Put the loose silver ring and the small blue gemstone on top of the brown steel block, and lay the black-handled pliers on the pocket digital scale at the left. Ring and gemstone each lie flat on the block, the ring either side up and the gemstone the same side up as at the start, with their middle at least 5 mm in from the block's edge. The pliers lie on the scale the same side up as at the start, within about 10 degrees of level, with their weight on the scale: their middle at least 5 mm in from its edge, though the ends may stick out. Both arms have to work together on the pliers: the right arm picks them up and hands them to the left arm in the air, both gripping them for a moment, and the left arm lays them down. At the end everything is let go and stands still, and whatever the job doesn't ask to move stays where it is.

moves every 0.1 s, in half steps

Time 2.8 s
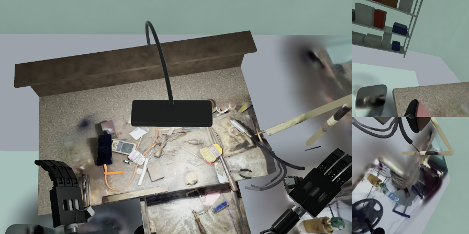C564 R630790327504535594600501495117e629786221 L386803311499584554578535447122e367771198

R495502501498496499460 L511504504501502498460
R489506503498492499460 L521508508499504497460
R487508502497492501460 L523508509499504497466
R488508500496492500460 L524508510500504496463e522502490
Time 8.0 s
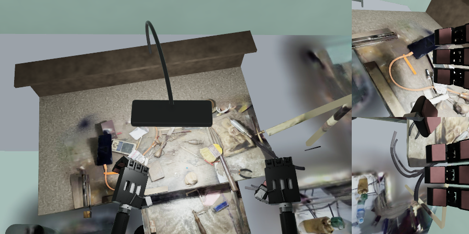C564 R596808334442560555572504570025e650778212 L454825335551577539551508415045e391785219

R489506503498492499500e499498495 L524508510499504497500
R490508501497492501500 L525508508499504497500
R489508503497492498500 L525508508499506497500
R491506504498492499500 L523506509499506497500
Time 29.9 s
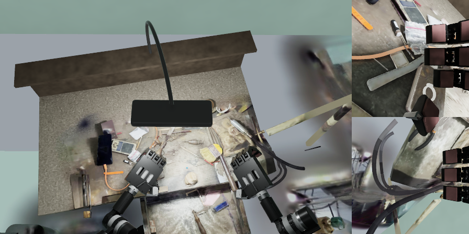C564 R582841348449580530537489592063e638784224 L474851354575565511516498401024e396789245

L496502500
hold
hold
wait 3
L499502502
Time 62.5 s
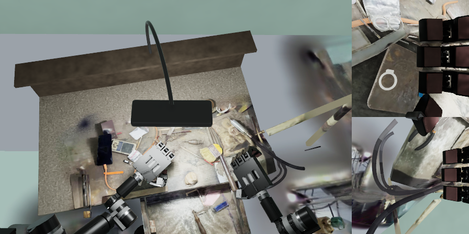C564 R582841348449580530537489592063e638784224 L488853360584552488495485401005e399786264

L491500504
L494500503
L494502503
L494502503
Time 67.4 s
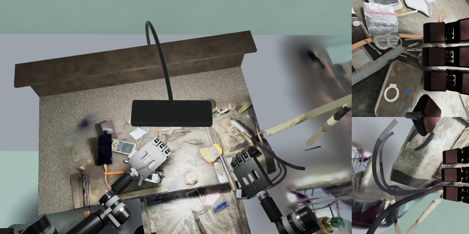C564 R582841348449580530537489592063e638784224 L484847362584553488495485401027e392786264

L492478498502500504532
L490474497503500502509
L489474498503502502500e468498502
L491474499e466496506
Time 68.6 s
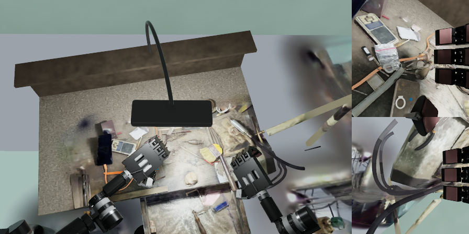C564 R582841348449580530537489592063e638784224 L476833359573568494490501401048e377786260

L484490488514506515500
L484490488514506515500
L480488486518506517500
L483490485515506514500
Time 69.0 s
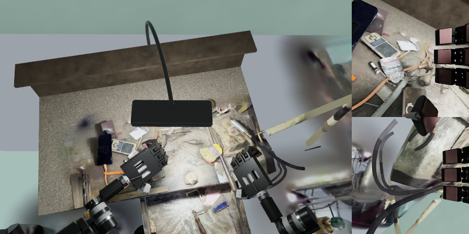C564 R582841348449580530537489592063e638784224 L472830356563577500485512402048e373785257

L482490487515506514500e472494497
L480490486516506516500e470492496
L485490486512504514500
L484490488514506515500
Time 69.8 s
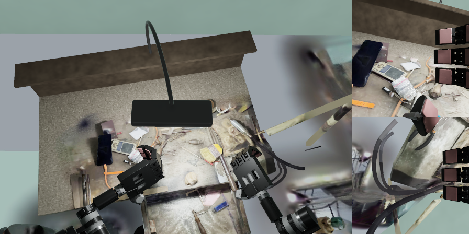C564 R582841348449580530537489592063e638784224 L464826351544588515472529409048e364783253

L485492486514506513500
L483490485514506515500
L481488484518506517500
L484490488515504514500
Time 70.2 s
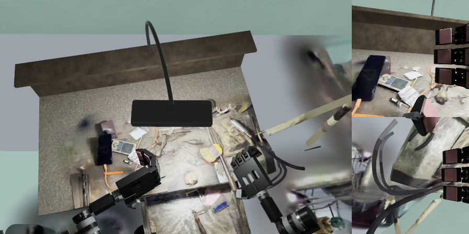C564 R582841348449580530537489592063e638784224 L460823348533591525463537415048e359781250

L484492488514504515500
L480490486518506517500e475490492
L482492487514506515500e475490495
L486492485512508514500
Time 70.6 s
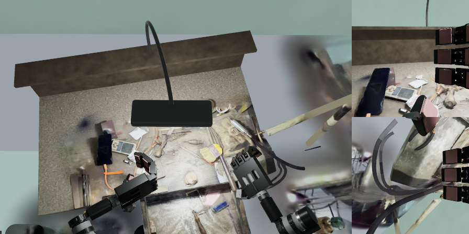C564 R582841348449580530537489592063e638784224 L456821345523591535454542422048e355779248

L484488484517510519500
L486492487512508514500
L494494487509514512500
L497494482510522518500
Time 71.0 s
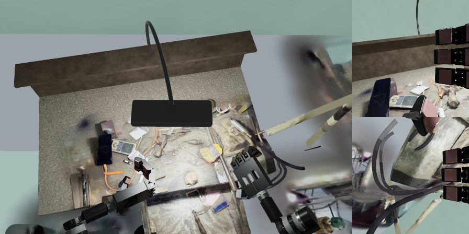C564 R582841348449580530537489592063e638784224 L455819342517589541443543430048e349777250

L502494485508528518500
L510496487503532518500
L522498474497540517500e463460564
L528494468497544517500e468462562
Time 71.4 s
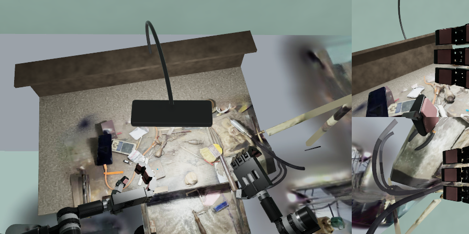C564 R582841348449580530537489592063e638784224 L455819339512590542423536447048e341769262

L531490467498544515500e477466559
L519492483499534513500
L514496488501532514500
L514498488501532514500e506490534
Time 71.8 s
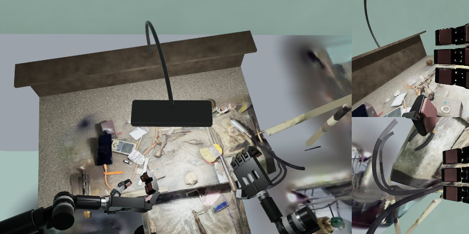C564 R582841348449580530537489592063e638784224 L460819334513592538408525471048e338763274

L515498486501532514500e512496530
L516496489501530514500
R502512501 L513498489499526513500
R503524502 L512496491501522510500e521506519
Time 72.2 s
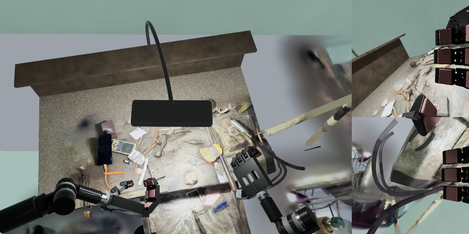C564 R582843349449580530537489592063e637784224 L463818331511593535401515492048e341761282

R505522503 L511498493502520508500e525516505
R504520505 L511500493499518509500
R504520505 L510498492499518509500
R504520505 L509498493500518507500e526512511
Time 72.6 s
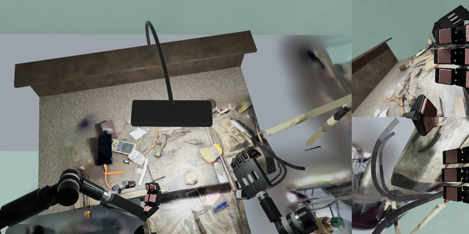C564 R583847349449580530537489592063e635785224 L465818329510594534401508508048e345762286

R502514504 L507500495500512504500e528522496
R502512504 L509498493500510504500
R502514504 L506498494500514507500
R502514504 L506498497501512505500e528516503
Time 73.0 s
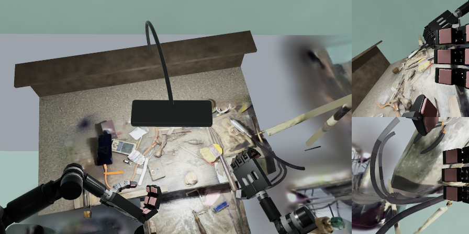C564 R584850350449580530537489592063e633785225 L466818328509594533401504516048e349764288

R502512504 L507500495500510504500e531524490
R503510502 L509500493498508503500
R503508502 L505498499501506503500
R501504503 L505500496500510504500
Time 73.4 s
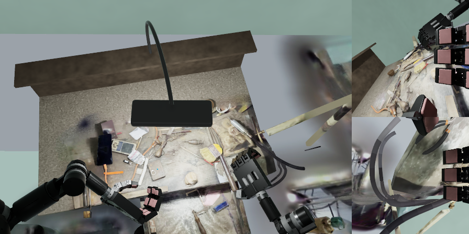C564 R584853351449580530537489592063e632785226 L467818326508594532403500524048e355767289

L506500494500512504500e527512505
L506498497501510505500e530516497
L506500494500508504500
L505498496501508503500
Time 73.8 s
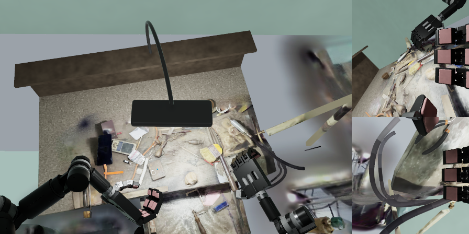C564 R584853351449580530537489592063e632785226 L468818325507595532405497532048e360768290

L505500496501508503500
L504500498501506503500e520508502
L504500498500506504500e521510500
L505500496499506502500
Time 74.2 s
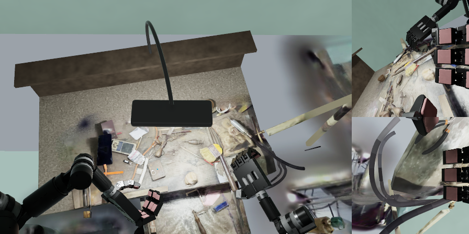C564 R584853351449580530537489592063e632785226 L469818324507595532407494537048e363768292

L504498498499506502500
L504500498500506504500
L505500499501506503500
L504500498501506503500
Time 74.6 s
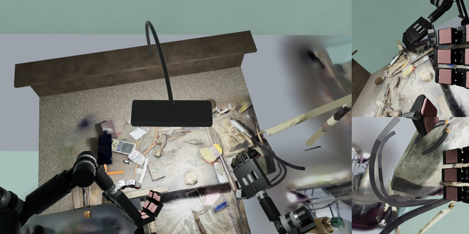C564 R584853351449580530537489592063e632785226 L470818324506595531409492541048e365768294

L502500497501506503500e518506501
L504498498501508503500e521508500
L505500496499506502500
L504500498499506502500
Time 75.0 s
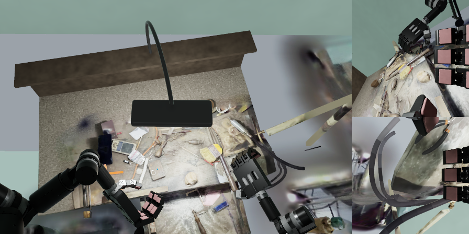C564 R584853351449580530537489592063e632785226 L470818323506595531412491546048e368768295

hold
hold
hold
hold
R503502499
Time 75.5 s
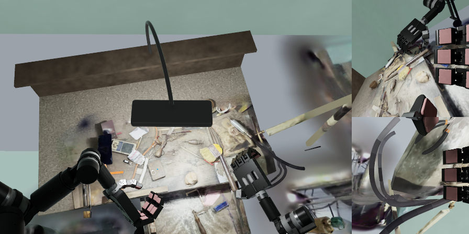C564 R584853351449580530537489592063e632785226 L471818323506595531412490547048e368768296

R503506499
R503506499
R501504498
R501504498
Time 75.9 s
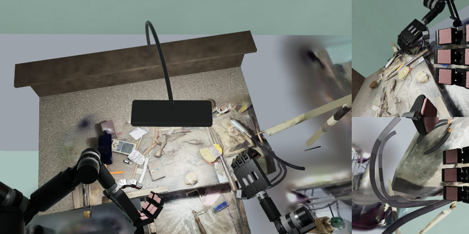C564 R585854351449580530537489592063e632786226 L471818323506595531412490547048e368768296

R503506499
R503506499
R501504498
R500504500
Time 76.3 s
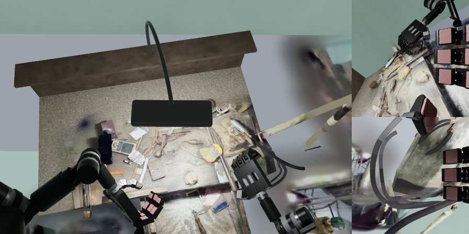C564 R585855351449580530537489592063e631786226 L471818323506595531412490547048e368768296

R500506500
R500504500
R500504500
R500506500
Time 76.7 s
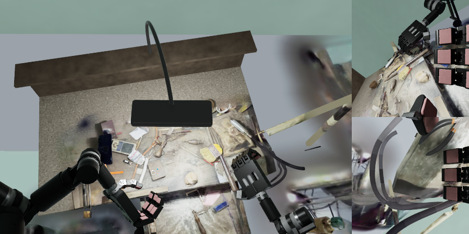C564 R585855351449580530537489592063e631786227 L471818323506595531412490547048e368768296

R498506499
R498504499
hold
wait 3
R500502500500500500495
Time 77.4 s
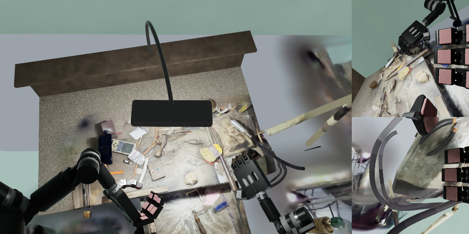C564 R585856351449580531537489592060e630786227 L471818323506595531412490547048e368768296

R501502503500500500495
R500502504500500500491
R501500505500500500490
R502500504500500500493
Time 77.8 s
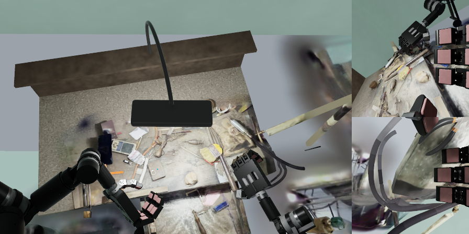C564 R585856352449580530537489592043e630786228 L471818323506595531412490547048e368768296

R501500503500500500492
R499500502500500500493
R500500500500500500493
hold
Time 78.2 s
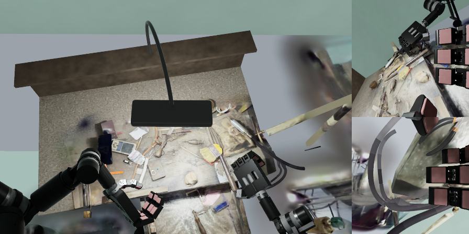C564 R585856352449580530538489592031e630786228 L471818323506595531412490547048e368768296

hold
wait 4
R503498499
R507496500
R507490500
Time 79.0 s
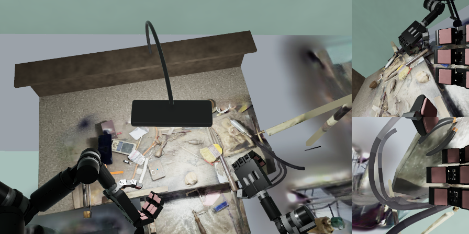C564 R586856352449580530538489592031e631786228 L471818323506595531412490547048e368768296

R508484498
R505490499
hold
hold
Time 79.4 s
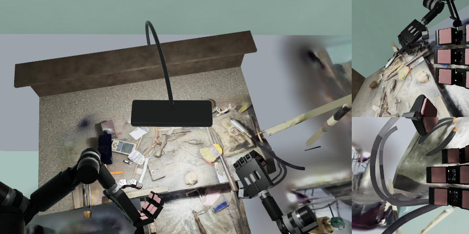C564 R587854352449580530538489592031e633785227 L471818323506595531412490547048e368768296

hold
R498488499
R498476496
R497474494
R497474494
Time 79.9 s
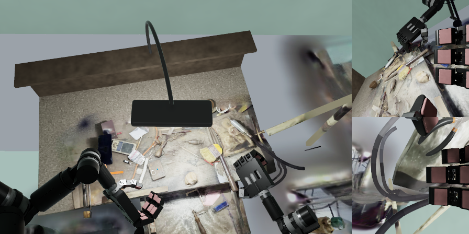C564 R586849351449580530538489592031e636785226 L471818323506595531412490547048e368768296

R496474495
R496474495
R498484496 Le507508492
R493486496500498500500 Le507508492
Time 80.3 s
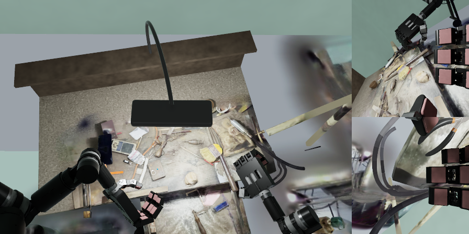C564 R586845350449580530537489592031e638784225 L471818323506595531412490547048e369769295

R490480494501496498500
R487478495
R485478494503496499500
R485476494
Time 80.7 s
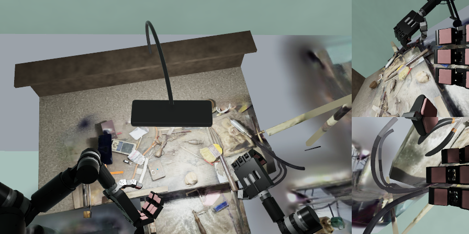C564 R583840348449580530535488593031e641784224 L471818323506595531412490547048e369769295

R488478493
R491486495500498500500
R488490497501492498500
R480488498504490498500
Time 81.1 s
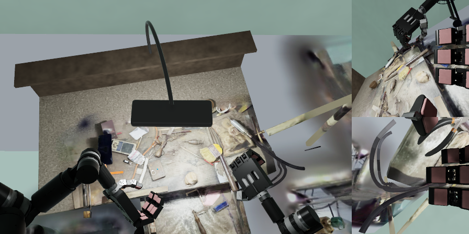C564 R580837347448580529531487594031e644783226 L471818323506595531412490547048e369769295

R478486499504488498500
R476486497504488498500
R478486499505490496500e515498514
R485490498504492498500
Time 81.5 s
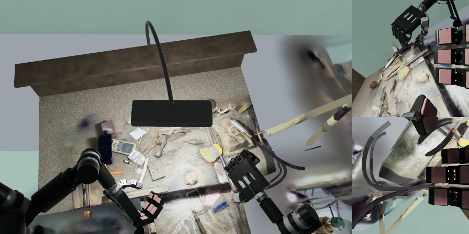C564 R575834347447581527524484596031e648783229 L471818323506595531412490547048e369769295

R484492500504490498500
R477494500505486496500
R474494501506484497500
R476494502505484496500
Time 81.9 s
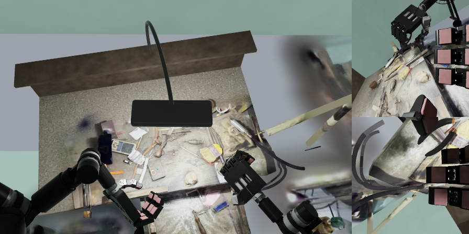C564 R569832346446581524512480597031e652782234 L471818323506595531412490547048e369769295

R487496502502492497500
R486494501504492498500
R477494500505486499500
R476494502506484497500
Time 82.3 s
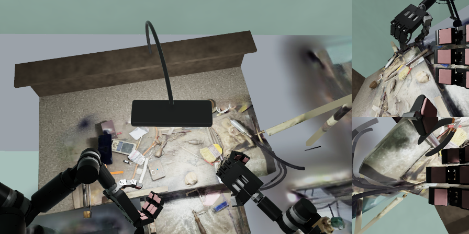C564 R565831346446581521503476597031e655781240 L471818323506595531412490547048e369769295

R476494502505484496500
R485496503502490497500
R485496503504490498500 L510502499
R477494500506486497500e506496525 L517506498
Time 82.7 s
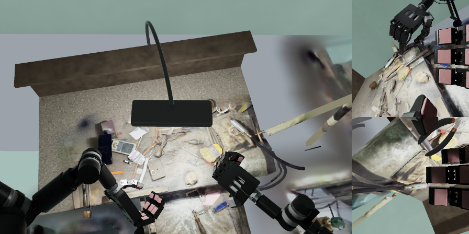C564 R561830347446582519493474596031e658780246 L472819323506595531412490547048e370769295

R476492502505486496500 L518506497
R474492501505486496500 L518506497
R486496501504490498500 L513504498
R486496501504490498500 L513504498
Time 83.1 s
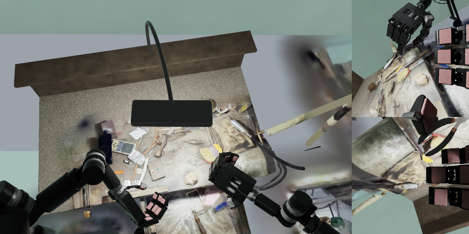C564 R556829346446583516483471594031e660778253 L475820322506595531412490547048e373770295

R477494500505486496500 L517506498
R474494501506484497500 L518506497
R475492504506484497500e498496527 L518506497
R486496504502492497500 L513504498
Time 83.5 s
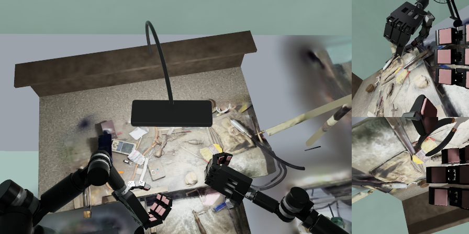C564 R551828346446583513473469591031e661777259 L479821322506595531412490547048e376771296

R485494503505492496500 L513504498e517508494
R475494499506486497500 L517506498e522510494
R474492501506484497500 L520506498
R476492502505484496500 L518506497
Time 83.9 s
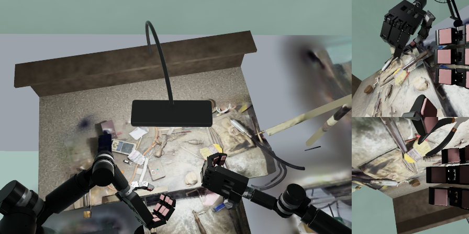C564 R546827346448584511463466586031e661776265 L483822322506595531412490547048e380772295

R485496503504490498500 L511504497
R483496502504492498500e488506500 L513504498
R476494502504486498500e484506507 L517506498
R473490503506484497500 L518506497
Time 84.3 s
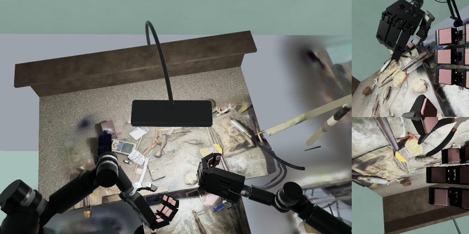C564 R541826346448585508454464581031e659776268 L486823321506595531412490547048e383772295

R475492504506486497500 L520506498
R485496503504492498500 L512504500
R486496501504492498500e482510494 L512502500
R475494499505486496500e475512495 L517504498e523508493
